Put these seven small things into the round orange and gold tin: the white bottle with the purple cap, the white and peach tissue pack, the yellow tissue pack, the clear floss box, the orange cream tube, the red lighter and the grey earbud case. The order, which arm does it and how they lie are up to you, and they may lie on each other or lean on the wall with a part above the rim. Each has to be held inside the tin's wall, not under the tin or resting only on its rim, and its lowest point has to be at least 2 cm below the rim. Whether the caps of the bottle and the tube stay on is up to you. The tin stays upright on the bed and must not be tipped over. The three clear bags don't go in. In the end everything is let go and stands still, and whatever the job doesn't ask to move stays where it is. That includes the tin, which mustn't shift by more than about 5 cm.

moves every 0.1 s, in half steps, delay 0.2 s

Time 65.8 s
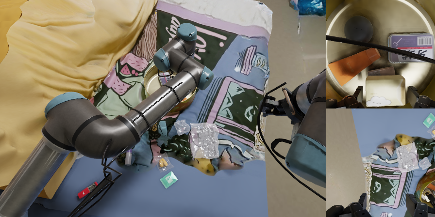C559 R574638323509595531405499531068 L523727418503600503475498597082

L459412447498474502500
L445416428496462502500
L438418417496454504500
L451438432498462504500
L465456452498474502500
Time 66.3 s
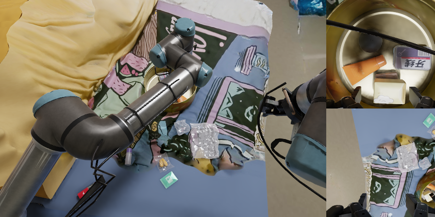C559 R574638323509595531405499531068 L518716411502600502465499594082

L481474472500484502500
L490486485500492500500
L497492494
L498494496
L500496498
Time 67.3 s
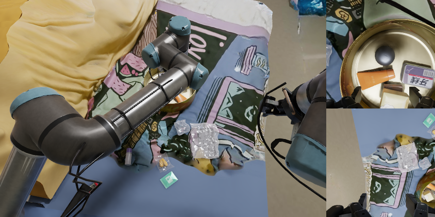C559 R574638323509595531405499531068 L514711405501600501454499589082

L500498498
L497492490
L491482473
L483470452
L475458431500498500500
L463448408
L452440386500496500500
L438436367498494500500
L424438347498494500500
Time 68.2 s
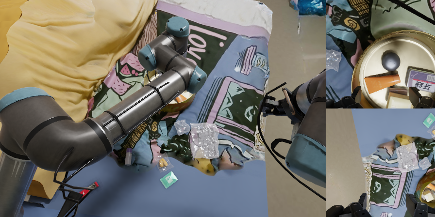C559 R574638323509595531405499531068 L510705396501600501454499589082

L407442329498494502500
L391450312500494502500
L374462300500494502500
L359476290500492500500
L346492285500492500500
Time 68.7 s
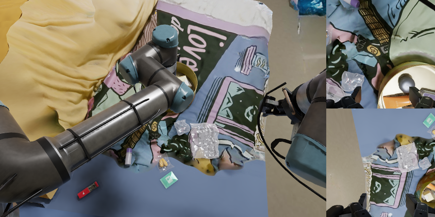C559 R574638323509595531405499531068 L498696371501600501451500587082

L377500334
L369516331
L359530330498494500500
L342546317
L329562309498494502500
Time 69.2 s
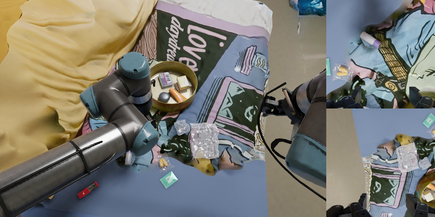C559 R574638323509595531405499531068 L477695343501600501448500586082

L365554353
L364566357
L364576363500494502500
L356588362
L353596364
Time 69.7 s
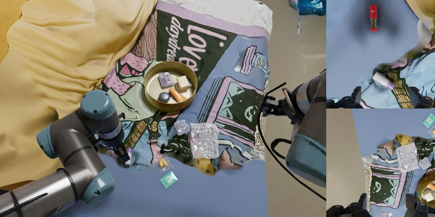C559 R574638323509595531405499531068 L455703319500600500446500584082

L360600375500494500500
L373596390
L391588408
L413574427
L437556447
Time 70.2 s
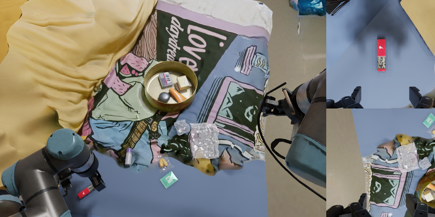C559 R574638323509595531405499531068 L435716300500600500444500583082

L459538466
L476522481
L487512491
L492506495
L496504498
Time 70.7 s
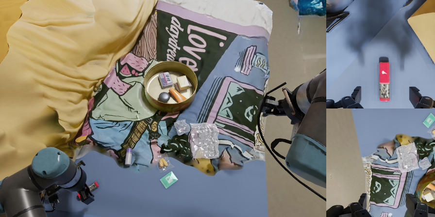C559 R574638323509595531405499531068 L427723294500600500444500583082

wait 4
L500516500
L500546500
L498560500
L498554500
L496538500
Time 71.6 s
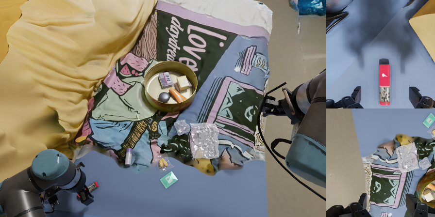C559 R574638323509595531405499531068 L427726293500600500444500583082

L498522500
L498512500
L500506500
hold
hold
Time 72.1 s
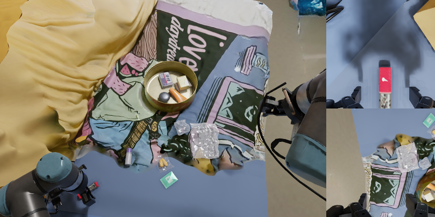C559 R574638323509595531405499531068 L427731293500600500443500582082

hold
hold
hold
L500498500500498500460
L500498500500498500460
L500498500500498500460
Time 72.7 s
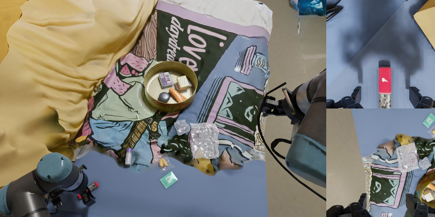C559 R574638323509595531405499531068 L427731293500600500444500583082

hold
L502496500500500500460
L502496502500500500460
L502498500500500500460
L500498500500500500460
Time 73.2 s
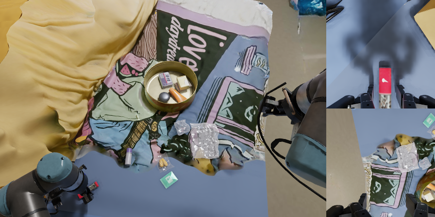C559 R574638323509595531405499531068 L426731293500600500443500582041

L500500500500500500468
L500500500500500500480
L508462517500500500480
L519424534500500500480
L539400568500484500490
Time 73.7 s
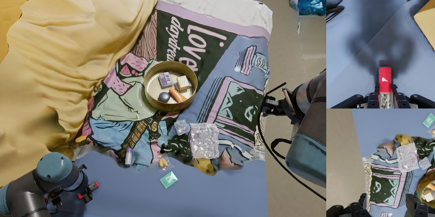C559 R574638323509595531405499531068 L427730293500600500443500582021

L554388598500468500490
L566388620498452500490
L574390634498442502490
L557418607498454502490
L561420611498450502490
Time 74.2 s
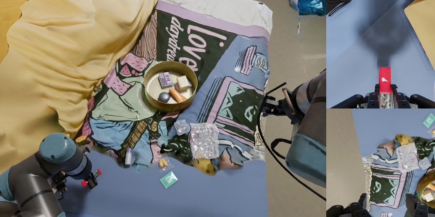C559 R574638323509595531405499531068 L434715306500600500432500574021

L563418613498448502490
L569410626498442502490
L576402635498438502490
L559424607500450500490
L540450575500466500490
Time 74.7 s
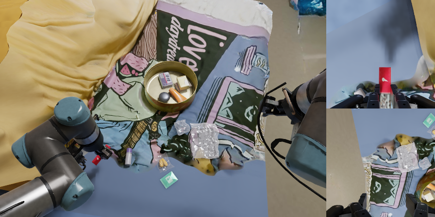C559 R574638323509595531405499531068 L444702324500600499415500552021

L522472542500480500490
L510488521500490500490
L503496510
L502500504
hold
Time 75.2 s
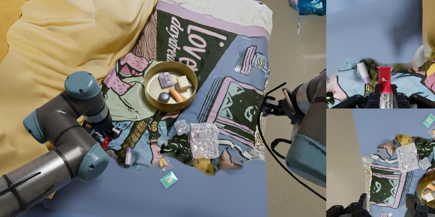C559 R574638323509595531405499531068 L449695333500600499408500539021

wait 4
L504498504
L514494518
L532488540500498500490
L553480568500494500490
L576476598500492500490
L595474627500488500490
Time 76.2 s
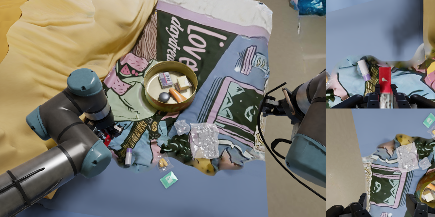C559 R574638323509595531405499531068 L452694336500600499408500538021

L612478655500486500490
L624486676500484500490
L634500695500482500490
L637516707500482500490
L638534718500480500490
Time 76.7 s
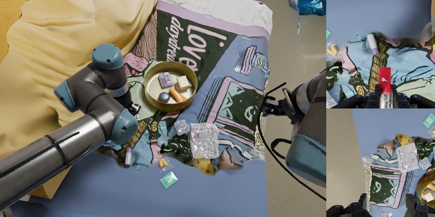C559 R574638323509595531405499531068 L467691357500600499405500532021

L634554719500480500490
L599548667500484500490
L591562664500486500490
L584576662500484500490
L581594667500484500490
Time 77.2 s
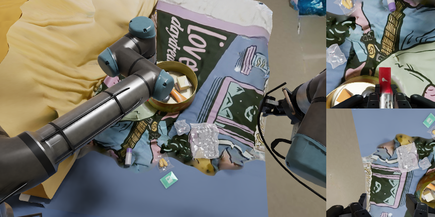C559 R574638323509595531405499531068 L486697387500600499403500523021

L575608667500482500490
L566618658500484502490
L554620640500484502490
L542614621500486502490
L532604600500488500490
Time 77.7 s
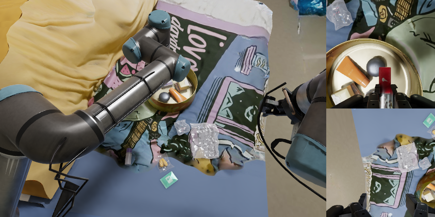C559 R574638323509595531405499531068 L498711412500600498401500515021

L522586579500490500490
L514564556500492500490
L508542535
L504524519
L501512510
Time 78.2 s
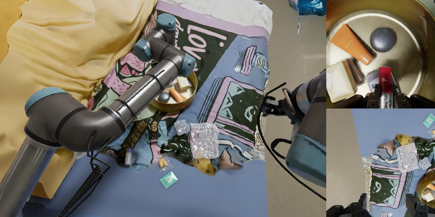C559 R574638323509595531405499531068 L502725424500600498400500509021

L500506504
hold
hold
hold
hold
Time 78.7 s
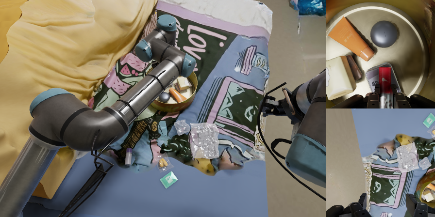C559 R574638323509595531405499531068 L502726425500600498400500508021

L500500500500500500534
L500500500500500500534
L500498500500500500534
L500498500500500500534
L495464487500500500527
L489430473500500500513
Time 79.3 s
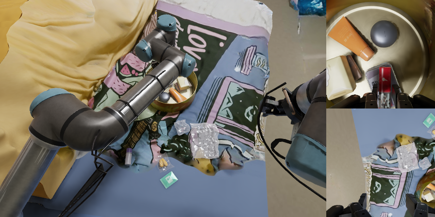C559 R574638323509595531405499531068 L502726425500600498400500508042

L476408439
L467396410502496500500
L458396387
L453398372502492500500
L460422399502494500500
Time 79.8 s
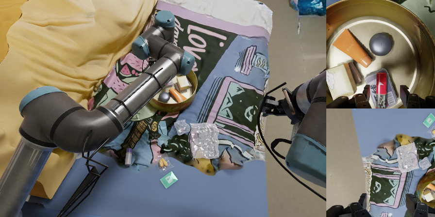C559 R574638323509595531405499531068 L499716418499600498400499508055

L473446429
L484470458
L492484477
L497490490
L499494494
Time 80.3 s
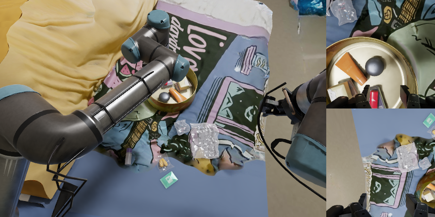C559 R574638323509595531405499531068 L494707406499600499400499505055

L500496498
hold
hold
hold
hold
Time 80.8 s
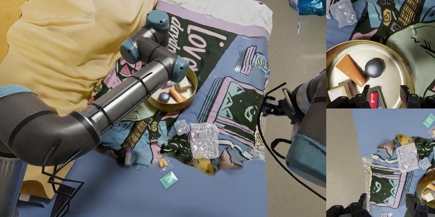C559 R574638323509595531405499531068 L494706405499600499400499505055

L500500496
L502500482
L500500462
L499500434
L494502407
L489504378
L479508353
L470514330500498500500
L455520312
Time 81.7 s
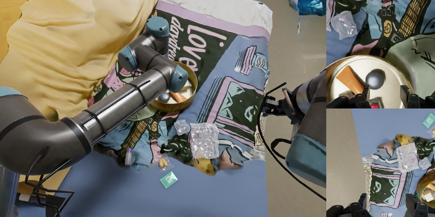C559 R574638323509595531405499531068 L494706393499600499400499505055

L441528299
L426536289
L414544288500498500500
L403550291
L395554298
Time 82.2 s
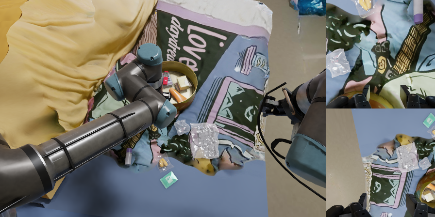C559 R574638323509595531405499531068 L486710364499600499400499504055

L393556312
L395554332502498500500
L403550355
L418544383
L437534415
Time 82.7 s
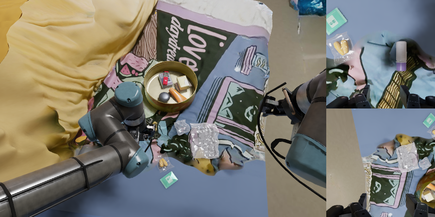C559 R574638323509595531405499531068 L471717335499600500400499503055

L457522445
L475514469
L488508485
L493504491
L496502496
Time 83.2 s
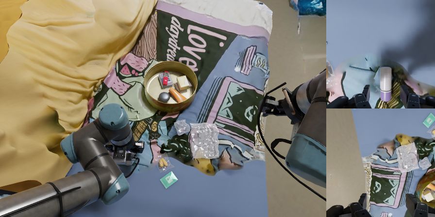C559 R574638323509595531405499531068 L464721325499600500400499503055

L498502498
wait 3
L500520500
L500556500
L498574500
L498566500
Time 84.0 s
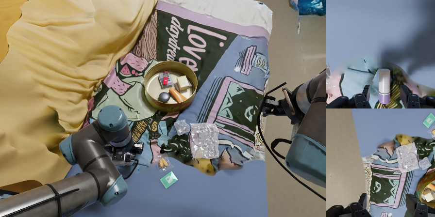C559 R574638323509595531405499531068 L463722325500600501400500503055

L498548500
L498528500
L498514500
L498506500
hold
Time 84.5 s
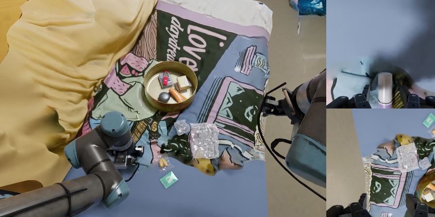C559 R574638323509595531405499531068 L463731325499600500400499503055

hold
L500494500
L500494500
L502494500
L502494500
L504496500
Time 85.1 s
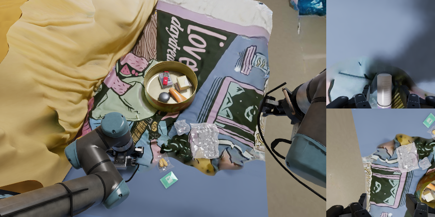C559 R574638323509595531405499531068 L463731324499600500400499503055

hold
hold
hold
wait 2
L500500500500500502460
L498500500500500502460
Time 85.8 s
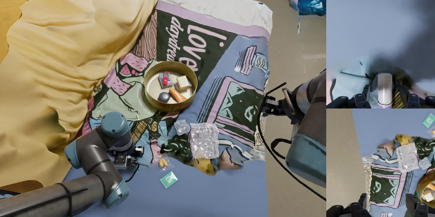C559 R574638323509595531405499531068 L463730325499600500400499503055

L498500500500500502460
hold
L498500500498500500460
L500500500498500500471
L500500500498500500476
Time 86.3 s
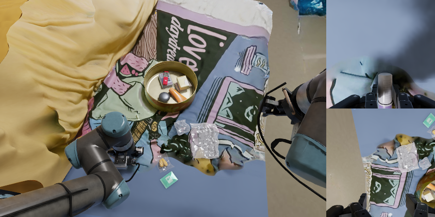C559 R574638323509595531405499531068 L463730325499600500400499503024

L500500500500500500477
L504464519500500500477
L510426535
L521402571500488500490
L532390602500474498490
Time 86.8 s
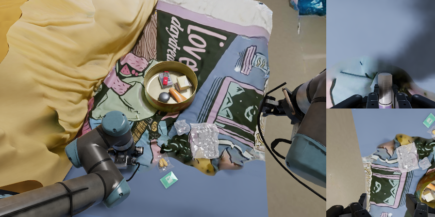C559 R574638323509595531405499531068 L463729325498600500400498503023

L537388627502464498490
L542390641502456498490
L532418612500464500490
L534420616500462500490
L536418618500460500490
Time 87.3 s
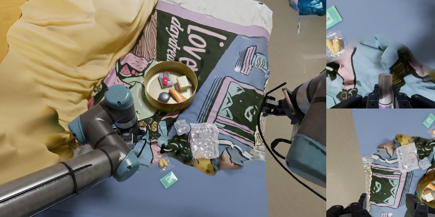C559 R574638323509595531405499531068 L469713342499600500401499488023

L539412631500456500490
L543404643500452500490
L545400649500450500490
L534422616500460500490
L534422616500460500490
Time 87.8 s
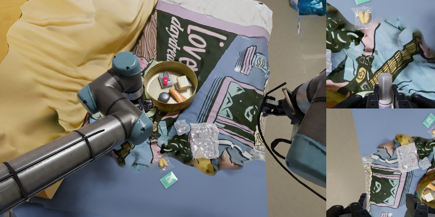C559 R574638323509595531405499531068 L474700361499600499406499467023

L534420618502460500490
L539412631502456500490
L542404641502452500490
L545400649500450500490
L534422614500462500490
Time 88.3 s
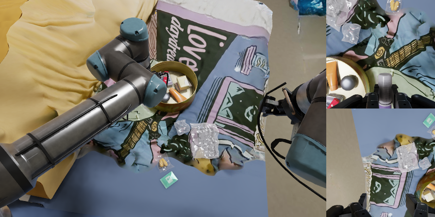C559 R574638323509595531405499531068 L480687380499600499415499447023

L534422616500460498490
L534420618500460498490
L526438593500468500490
L519456566500476500490
L510476537500486500490
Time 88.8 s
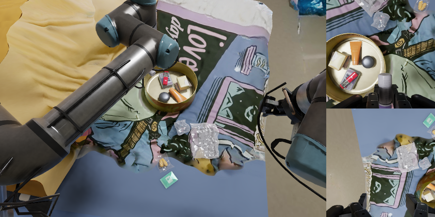C559 R574638323509595531405499531068 L486674399500600499429499430023

L506488519500492500490
L503494510
L502498504
hold
hold
